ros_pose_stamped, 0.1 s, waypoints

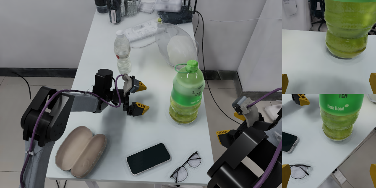R 283 -358 176, 56 60 -57, 72 -69 -2, 93. L 460 -87 77, 13 -97 -22, -99 -13 1, 93. Camera -109 -119 806, 63 5 -78, 5 -100 -3
right_pose: {position: {x: 0.2826, y: -0.3582, z: 0.1763}, orientation: {x: -0.816, y: -0.344, z: -0.424, w: 0.191}}
right_gripper: {position: 0.0930}
left_pose: {position: {x: 0.4602, y: -0.0869, z: 0.0770}, orientation: {x: 0.590, y: -0.512, z: 0.467, w: 0.414}}
left_gripper: {position: 0.0930}

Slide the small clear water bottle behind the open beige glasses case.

right_pose: {position: {x: 0.2833, y: -0.3583, z: 0.1761}, orientation: {x: -0.814, y: -0.345, z: -0.425, w: 0.197}}
right_gripper: {position: 0.0928}
left_pose: {position: {x: 0.4871, y: -0.0570, z: 0.1271}, orientation: {x: 0.593, y: -0.471, z: 0.542, w: 0.364}}
